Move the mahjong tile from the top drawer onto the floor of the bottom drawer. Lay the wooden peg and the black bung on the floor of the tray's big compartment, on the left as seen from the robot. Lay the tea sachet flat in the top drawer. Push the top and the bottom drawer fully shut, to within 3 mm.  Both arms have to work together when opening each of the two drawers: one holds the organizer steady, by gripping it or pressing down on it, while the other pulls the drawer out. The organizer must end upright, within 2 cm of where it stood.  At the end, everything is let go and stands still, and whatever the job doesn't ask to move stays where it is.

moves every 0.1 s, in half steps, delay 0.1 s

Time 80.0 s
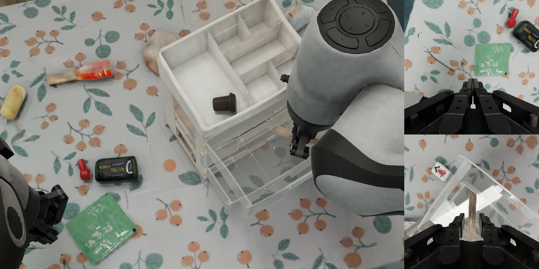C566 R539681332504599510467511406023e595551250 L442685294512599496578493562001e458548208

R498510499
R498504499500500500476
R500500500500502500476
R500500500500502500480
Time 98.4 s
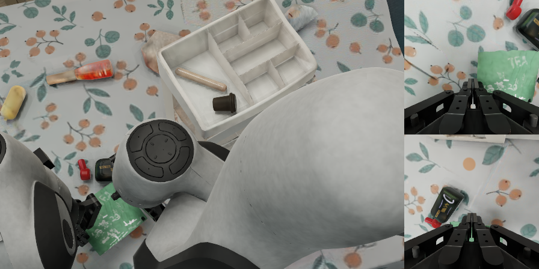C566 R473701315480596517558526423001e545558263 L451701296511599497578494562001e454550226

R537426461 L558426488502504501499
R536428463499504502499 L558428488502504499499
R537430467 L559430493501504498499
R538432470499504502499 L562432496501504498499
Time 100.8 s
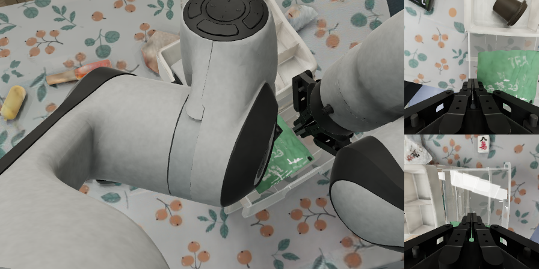C566 R537665328482596519548526416001e599553224 L513666311509599495586495551001e465549217

R511502505 L538498526
R495502496 L522498517
R495500496499500504499 L522498517
R497502497 L524498516
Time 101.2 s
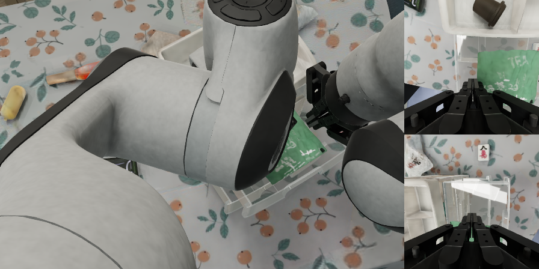C566 R541665330482596519548526416001e599553225 L517666314509599495586495550001e465549222

R501502498 L528498519
R499502498 L526498518
R496502499 L524498518
R496502499 L524498518
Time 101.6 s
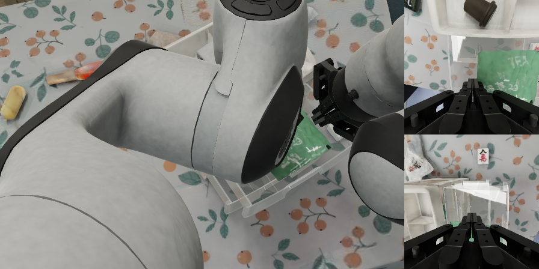C566 R544665332482596520547526416001e600553225 L519666316509599495586495550001e465550224

R493502496 L521498515
R488500492 L515496511
R486500490 L512496508
R485500489 L512496508
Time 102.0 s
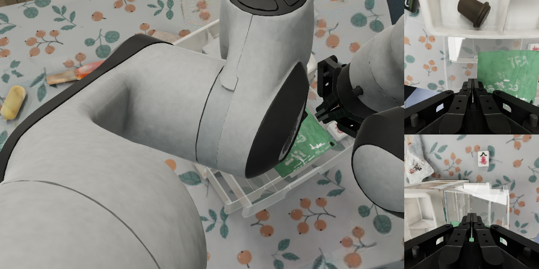C566 R545665333482596520547526416001e599553226 L520666317509599495586495550001e465550226

R485500489 L512496508
R485500489 L512496508
R485500489 L512496508
R485500489 L512496508
R483518495499500502499 L508514515503502497499
R479536500 L504532522
R476556503 L503552524
R479556502 L506550521
R482532497 L510528516
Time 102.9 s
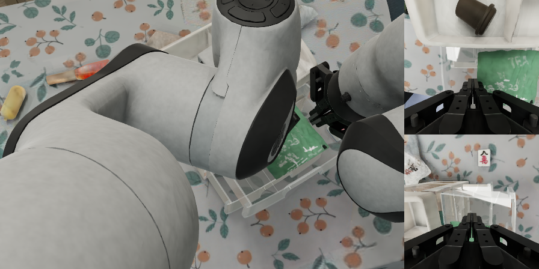C566 R544672334483596520547526415001e595551233 L519674319510599494587494549001e464551231

R483524493 L510520514
R483524493 L510520514
R483530493 L510526514
R485526493 L513520512
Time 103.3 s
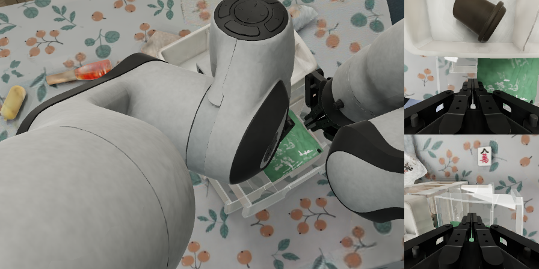C566 R543678335482596520547526415001e591549239 L519679319510599494587494549001e464553236

R484516491 L512512510
R486514490 L514508509
R490508491 L510504507
R494504494 L506498506
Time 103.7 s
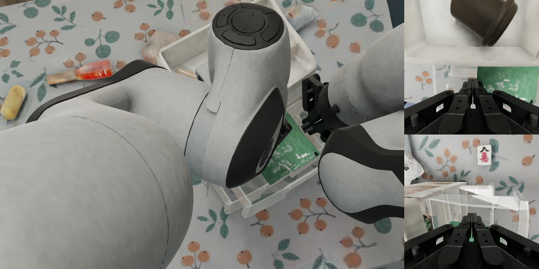C566 R543681335482596520547526415001e589549243 L518683320510599494587494550001e464554238

R499500498 L501496502
R502500499 L496496499
L496498499
R501500498 L494500498
